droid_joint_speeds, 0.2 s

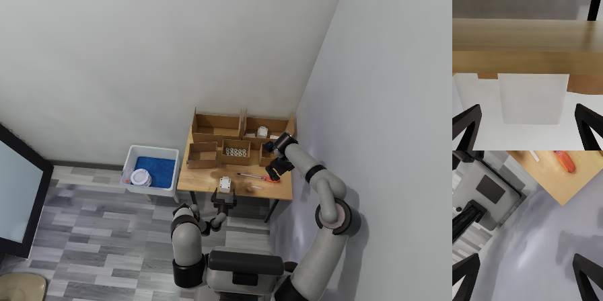R joints -123 28 -109 -79 93 67 -37, 394 -149 363, -2 0 -100, 66 -75 -2, 89. L joints -38 9 -131 -48 -132 76 -91, 427 82 42, 100 -1 0, 1 100 -2, 88. Camera -83 46 1277, 52 4 -85, 9 -100 1

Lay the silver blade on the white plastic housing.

[0.00, 0.00, 0.00, 0.00, 0.00, 0.00, 0.00, 0.01, -0.25, 0.28, 0.21, -0.69, 0.10, -0.28, 0.23, 0.00]
